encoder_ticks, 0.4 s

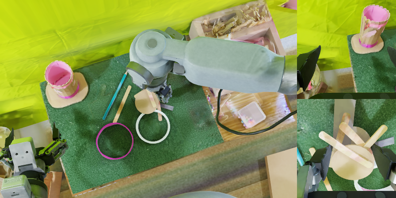R joints 5 59 -51 91 159 22 84, 449 -85 23, 0 0 -100, -80 -60 0, 55. L joints 81 -40 -20 -138 -59 31 -39, 429 212 158, 83 -11 -55, -14 -99 -1, 92. Camera 171 21 1087, 24 -8 -97, -33 -95 0
2106,2714,1463,3086,3858,2299,3002,55,2974,1599,1819,480,1380,2404,1606,92

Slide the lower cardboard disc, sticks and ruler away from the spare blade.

2102,2750,1482,3041,3844,2284,3014,49,2974,1599,1819,480,1380,2404,1606,92
